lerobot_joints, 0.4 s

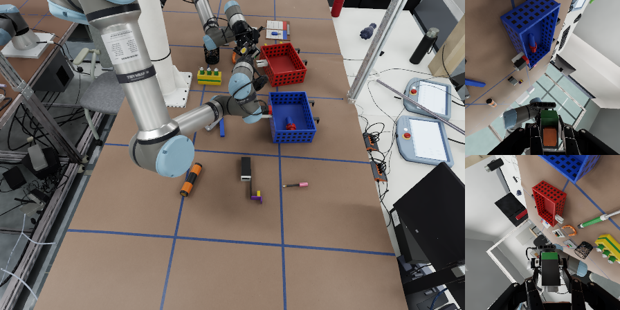R joints 40 -67 88 14 119 153, 425 -106 312, 7 97 -24, -67 -13 -73, 53. L joints -26 -130 -79 -186 -90 -150, 439 -82 295, 34 -93 -14, 67 13 73, 35. Camera 416 -1124 1014, -3 58 -82, 100 6 1
{"right_j1.pos": 40.3, "right_j2.pos": -67.2, "right_j3.pos": 88.2, "right_j4.pos": 14.2, "right_j5.pos": 119.3, "right_j6.pos": 153.3, "right_grip.pos": 61, "left_j1.pos": -25.6, "left_j2.pos": -130.2, "left_j3.pos": -79.3, "left_j4.pos": -185.5, "left_j5.pos": -90.4, "left_j6.pos": -149.6, "left_grip.pos": 40}

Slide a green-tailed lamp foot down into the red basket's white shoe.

{"right_j1.pos": 40.1, "right_j2.pos": -67.0, "right_j3.pos": 88.0, "right_j4.pos": 14.1, "right_j5.pos": 119.2, "right_j6.pos": 153.2, "right_grip.pos": 62, "left_j1.pos": -25.6, "left_j2.pos": -130.2, "left_j3.pos": -79.3, "left_j4.pos": -185.5, "left_j5.pos": -90.4, "left_j6.pos": -149.6, "left_grip.pos": 0}
